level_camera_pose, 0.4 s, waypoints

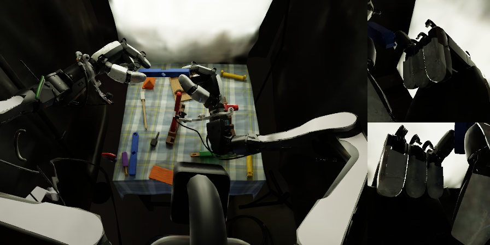R 4 508 455, -42 -90 14, -14 -9 -99, 13, tips 45 91 65, 46 52 71, 24 75 6, 38 73 -9, 50 73 -26. L -111 521 476, 97 -18 -15, 16 6 98, 30, tips 38 -99 72, 39 -43 75, 23 -73 11, 38 -73 -4, 48 -73 -18. Camera 755, 1 86 50, 100 -1 0
R501627364458410514486491401013t500500500i500500500m500500500r500500500l500500500 L472630369597482485516506598030t500500500i500500500m500500500r500500500l500500500

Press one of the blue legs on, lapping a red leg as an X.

R502624364460409512484494402000 L476630368597482484518508598026i500499500
